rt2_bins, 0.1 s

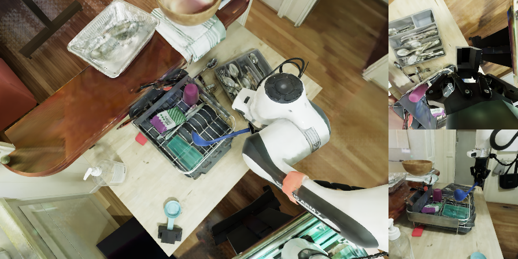R 504 -63 231, -3 -14 -99, -95 30 -1, 44. Camera 442 217 915, 23 -13 -97, -49 -87 0

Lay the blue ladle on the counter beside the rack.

0 124 123 127 132 138 137 242
